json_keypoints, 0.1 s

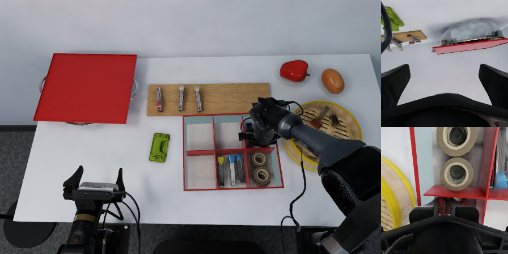R 296 -164 37, 0 -17 -99, -4 99 -17, 18. L 173 300 145, 93 3 -37, 2 99 12, 100. Camera 10 15 854, 38 6 -92, 2 -100 -5
{"right": {"points": [295.8, -144.3, 155.1, 297.0, -183.0, 40.0, 295.6, -145.3, 33.6]}, "left": {"points": [61.4, 296.4, 189.6, 173.8, 359.0, 152.1, 171.4, 240.1, 137.5]}}

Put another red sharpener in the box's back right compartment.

{"right": {"points": [294.1, -146.5, 136.7, 295.2, -182.6, 21.0, 294.0, -149.7, 15.6]}, "left": {"points": [61.5, 296.1, 189.8, 173.9, 358.7, 152.2, 171.5, 239.8, 137.7]}}
